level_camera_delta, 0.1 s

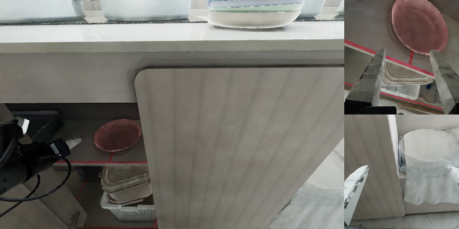R 383 290 44, 4 9 100, 99 12 -5, 99. L -305 327 313, 0 47 88, 89 -40 21, 53. Camera 461, -1 57 82, 100 1 0

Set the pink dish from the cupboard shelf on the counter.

L492537554502495493492
